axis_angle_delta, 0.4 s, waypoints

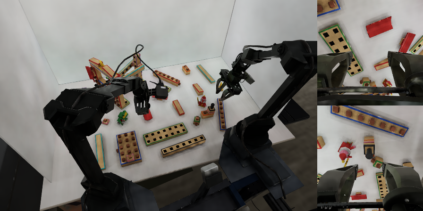R 249 -328 160, 4 26 -96, -98 21 1, 43. L 312 42 179, 22 -21 -95, 90 -34 28, 63. Camera -220 190 828, 60 -24 -76, -38 -92 -1

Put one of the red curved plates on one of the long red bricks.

right position: 0.0 0.0 0.0; rotation: -0.29 -0.91 0.30 0.2; gripper: 4.3
left position: 1.4 -1.3 -4.3; rotation: 0.44 -0.34 -0.83 55.9; gripper: 6.3
